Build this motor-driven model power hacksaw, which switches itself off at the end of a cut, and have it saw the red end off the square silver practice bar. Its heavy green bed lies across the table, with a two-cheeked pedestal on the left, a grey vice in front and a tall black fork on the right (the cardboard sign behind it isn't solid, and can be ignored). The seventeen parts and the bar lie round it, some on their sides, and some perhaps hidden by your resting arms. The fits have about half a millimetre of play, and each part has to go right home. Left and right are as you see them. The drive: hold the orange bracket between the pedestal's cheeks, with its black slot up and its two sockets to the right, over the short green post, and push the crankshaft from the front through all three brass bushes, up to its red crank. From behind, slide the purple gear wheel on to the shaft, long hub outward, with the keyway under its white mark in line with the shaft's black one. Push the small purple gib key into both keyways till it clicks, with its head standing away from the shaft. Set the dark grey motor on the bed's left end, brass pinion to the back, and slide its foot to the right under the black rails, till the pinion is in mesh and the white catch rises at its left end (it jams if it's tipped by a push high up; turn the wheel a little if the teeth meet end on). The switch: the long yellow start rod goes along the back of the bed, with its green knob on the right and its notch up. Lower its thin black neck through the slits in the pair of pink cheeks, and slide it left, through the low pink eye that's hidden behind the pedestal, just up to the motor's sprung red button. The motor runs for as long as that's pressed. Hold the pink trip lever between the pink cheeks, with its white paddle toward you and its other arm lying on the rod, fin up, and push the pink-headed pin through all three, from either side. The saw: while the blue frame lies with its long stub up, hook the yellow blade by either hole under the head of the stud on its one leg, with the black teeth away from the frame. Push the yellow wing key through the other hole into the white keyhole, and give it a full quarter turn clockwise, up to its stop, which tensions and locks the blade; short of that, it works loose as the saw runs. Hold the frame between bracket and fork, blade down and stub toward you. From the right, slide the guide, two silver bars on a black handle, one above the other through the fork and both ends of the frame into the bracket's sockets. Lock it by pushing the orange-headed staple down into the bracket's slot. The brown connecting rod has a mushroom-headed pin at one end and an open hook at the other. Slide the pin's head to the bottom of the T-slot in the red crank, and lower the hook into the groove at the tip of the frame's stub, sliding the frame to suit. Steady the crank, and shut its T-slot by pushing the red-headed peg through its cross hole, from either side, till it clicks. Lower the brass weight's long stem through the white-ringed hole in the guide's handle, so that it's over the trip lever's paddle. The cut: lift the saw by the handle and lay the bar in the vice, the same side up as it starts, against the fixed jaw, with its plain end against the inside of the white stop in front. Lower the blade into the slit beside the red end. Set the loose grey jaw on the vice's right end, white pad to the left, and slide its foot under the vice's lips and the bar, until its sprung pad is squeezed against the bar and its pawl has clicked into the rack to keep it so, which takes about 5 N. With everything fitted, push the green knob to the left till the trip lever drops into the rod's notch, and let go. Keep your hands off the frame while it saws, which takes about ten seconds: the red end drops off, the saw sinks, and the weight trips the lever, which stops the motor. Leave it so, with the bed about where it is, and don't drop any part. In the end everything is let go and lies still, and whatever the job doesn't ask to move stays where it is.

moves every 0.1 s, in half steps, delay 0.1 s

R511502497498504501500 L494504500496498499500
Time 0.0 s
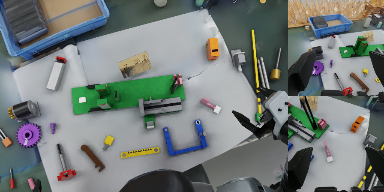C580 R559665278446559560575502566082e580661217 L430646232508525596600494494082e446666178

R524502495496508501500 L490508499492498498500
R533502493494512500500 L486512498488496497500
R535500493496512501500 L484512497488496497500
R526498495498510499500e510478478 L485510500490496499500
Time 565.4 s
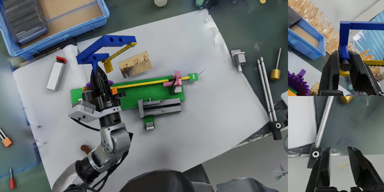C580 R599682273518591538584466541025e586649216 L467652294472493596567427514014e449672222

R521490477489514503500
R524488474488518505500
R527488472488518505500
R524488474489516503500
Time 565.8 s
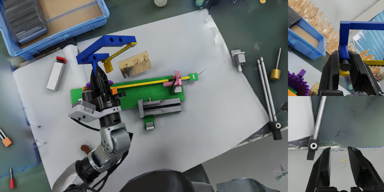C580 R603681269518594530588471537025e588643216 L467652294472493596567427514014e449672222

R518484472485522508500
R515480471479530515500
R500490479480530517500e507448527
R484504489484526518500e504462528
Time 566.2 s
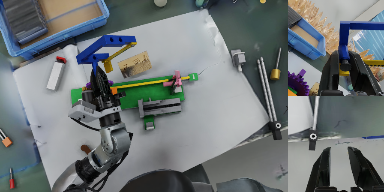C580 R605678266517596520593477530025e589639218 L467652294472493596567427514014e449672222

R471516494488522521500
R481514494491518516500
R486520492490512512500
R487524494491510508500
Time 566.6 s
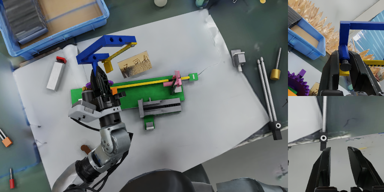C580 R600679266508599513597489521025e590635223 L467652294472493596567427514014e449672222

R486526498493508509500
R488526497492508506500
R491526495492506506500e499500510
R490524493492508506500
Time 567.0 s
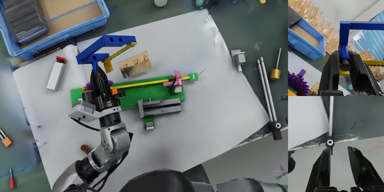C580 R597683267504599511598494518025e589637225 L467652294472493596567427514014e449672222

R489522495494506507500
R488518497494506507500
R495512496495504503500
R497512495495504503500
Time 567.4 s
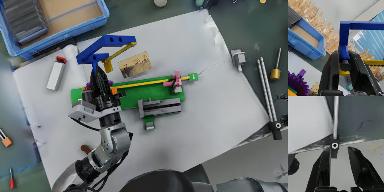C580 R595686267500600509599499516025e589637227 L467652294472493596567427514014e449672222

R499514496
R501516496
R502516494
R502514494
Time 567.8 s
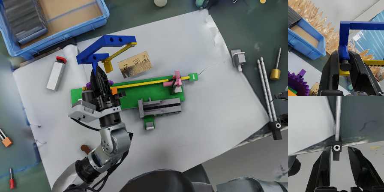C580 R594689267499600508599500515025e589638228 L467652294472493596567427514014e449672222

R502512494
R502512494
R502512494
R504512495498504501500
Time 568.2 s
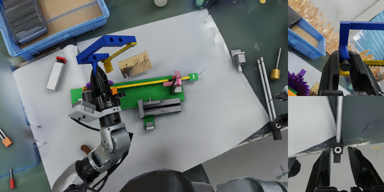C580 R594691267499600508599500515025e589639228 L467652294472493596567427514014e449672222

R504510495e502490501
R504510495e502488501
R497508495
R501508498
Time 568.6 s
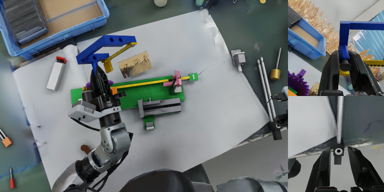C580 R594692267498600508599501514025e589639228 L467652294472493596567427514014e449672222

R503508497
R502510494
R502510494
R502508494
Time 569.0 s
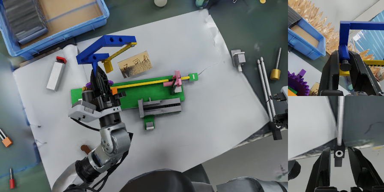C580 R593694267498600508599501514025e589640228 L467652294472493596567427514014e449672222

R502504494
R504502495
R504502495
R504502495
R504502495
R504502495
R504502495
R504502495
R504502495
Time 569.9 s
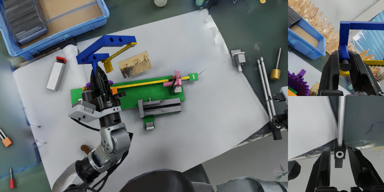C580 R593694267498600508599501514025e589640228 L467652294472493596567427514014e449672222

R502500494
R501500496
R501500496
R503500497
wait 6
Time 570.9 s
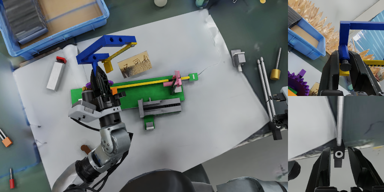C580 R594694267498600508599501513025e589640228 L467652294472493596567427514014e449672222

R501504496498500501509
R499506496498500501509
R499508496498500499505
R499508496
R499510496
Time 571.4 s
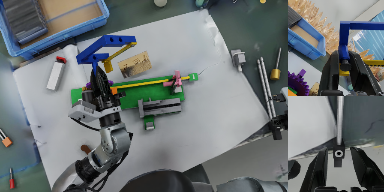C580 R594695266498600506599501513033e589640228 L467652294472493596567427514014e449672222

R499510496
R499510498e501492496
R499508498e502488499
R494506498
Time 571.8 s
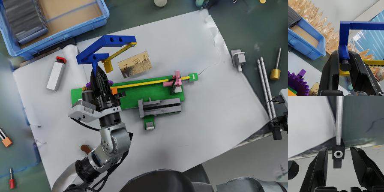C580 R594697265499600506599500514033e589640227 L467652294472493596567427514014e449672222

R498506501
R500506500
R501508496
R499510496
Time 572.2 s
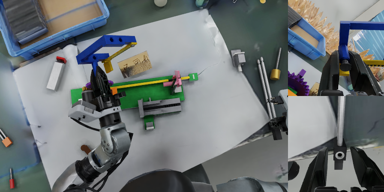C580 R594698265499600507599501514033e589640227 L467652294472493596567427514014e449672222

R499510496
R499510496e501488498
R499510498e502486499
R497510497
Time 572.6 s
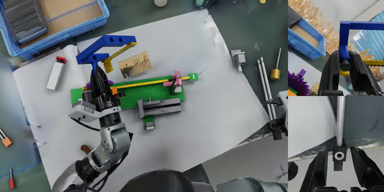C580 R594699264499600506599500514033e589639226 L467652294472493596567427514014e449672222

R497510497
R499508496
R499508496
R499508496
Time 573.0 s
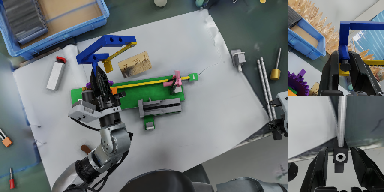C580 R594701264499600506599500514033e589638226 L467652294472493596567427514014e449672222

R500510494e500492500
R501508496e502488501
R498504499
hold
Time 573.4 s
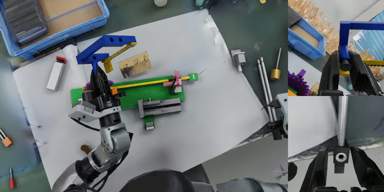C580 R594702264499600507599501514033e589638226 L467652294472493596567427514014e449672222

hold
hold
R501502498500500500466
R501502498500500500466
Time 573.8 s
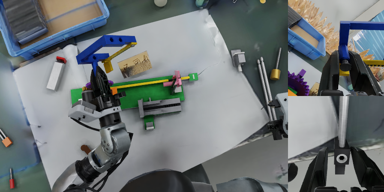C580 R594702264498600507599501514026e589637226 L467652294472493596567427514014e449672222

R500500500500500500481
R501500498500500500481
R501500498500500500481
hold
hold
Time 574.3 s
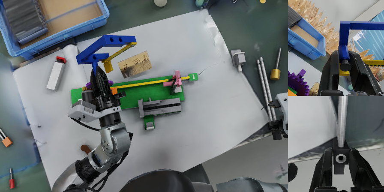C580 R594702264498600507599501514020e589637226 L467652294472493596567427514014e448671222

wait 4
R498484499 L509488496498502508490
R498466499 L518474495497506516490
R502460509 L523478494497508518490
R504462522505496504490 L518494495496506513490
R510468524505496504490 L514506496495504511490
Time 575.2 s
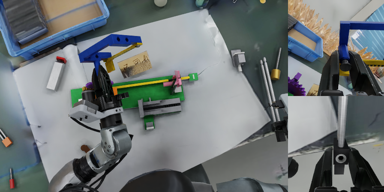C580 R595697263499600505599501514020e589634226 L469648294476491597572432512014e447669224

R514470523506498502490 L514502496497504512490
R516470525506498502490 L514500496499504512490
R514470525506498502490 L512500495499504512490
R513476520506498500490 L509500496499504510490
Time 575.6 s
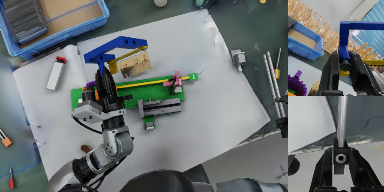C580 R596692266496600506599503515020e589630227 L472648293479492597577437512014e446669224

R510478524508494502490 L510500495499504510490
R508478529510492503490e497480510 L512502495499504510490
R510478536512490503490 L512504493499504512490
R505478539513490506490 L512506493499504512490
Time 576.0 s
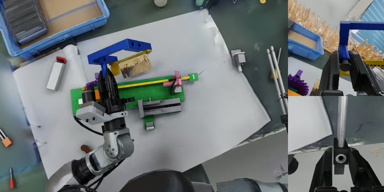C580 R599688269496599509598502519020e589627229 L474649292482491598581442510014e445668224

R504478538514490508490 L512504493498504514490
R507480533511490505490 L514504494498506514490
R509484527510494503490 L509504496497504510490
R504486528510490503490 L510508495497504510490
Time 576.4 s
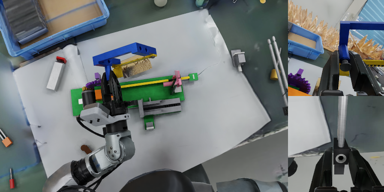C580 R599685275490598515597506524020e588625231 L475650291485491598585449509014e444667223

R502488530511488505490 L513510491498506514490
R500486535513484504490 L515512490497506518490
R500488537513484504490 L515514490497506518490
R500490529510486503490 L513512491496506513490
